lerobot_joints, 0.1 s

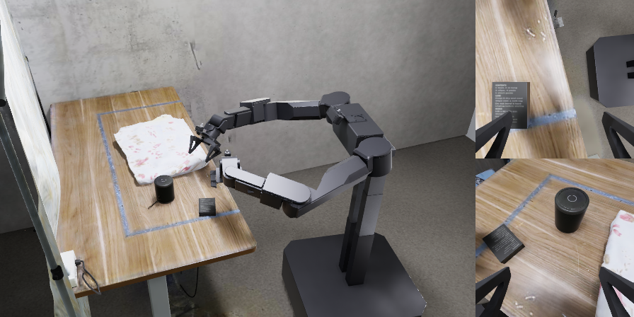R joints -74 31 63 -74 -72 0 53, 758 -113 157, 61 49 -63, 62 -78 -1, 99. L joints 79 -19 -67 54 89 -63 -86, 657 65 117, -4 -42 -91, -100 10 0, 99. Torso joints 100. Base. Camera 885 1532 1263, -15 -81 -56, -98 18 0
{"right_j1.pos": -74.4, "right_j2.pos": 30.9, "right_j3.pos": 63.4, "right_j4.pos": -74.3, "right_j5.pos": -72.1, "right_j6.pos": 0.3, "right_j7.pos": 52.6, "right_grip.pos": 99, "left_j1.pos": 79.0, "left_j2.pos": -19.4, "left_j3.pos": -66.6, "left_j4.pos": 54.0, "left_j5.pos": 89.1, "left_j6.pos": -63.2, "left_j7.pos": -86.3, "left_grip.pos": 99, "t1.pos": 100.0, "forward.pos": 0.0, "left.pos": 0.0, "turn_left.pos": 0.0}

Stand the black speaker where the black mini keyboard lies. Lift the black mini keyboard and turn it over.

{"right_j1.pos": -74.4, "right_j2.pos": 30.9, "right_j3.pos": 63.4, "right_j4.pos": -74.3, "right_j5.pos": -72.1, "right_j6.pos": 0.3, "right_j7.pos": 52.6, "right_grip.pos": 99, "left_j1.pos": 79.0, "left_j2.pos": -19.4, "left_j3.pos": -66.7, "left_j4.pos": 54.0, "left_j5.pos": 89.1, "left_j6.pos": -63.2, "left_j7.pos": -86.3, "left_grip.pos": 99, "t1.pos": 100.0, "forward.pos": 8.5, "left.pos": 5.0, "turn_left.pos": -0.2}
